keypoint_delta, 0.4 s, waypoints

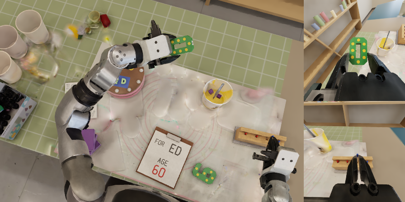R 332 833 106, 19 43 88, 98 0 -21, 3. L 58 715 331, 83 44 34, 20 33 -92, 42. Camera 924, 0 97 25, 100 0 0

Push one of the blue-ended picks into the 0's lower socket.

R509470498481498503473499508 L500500500492487538508514461
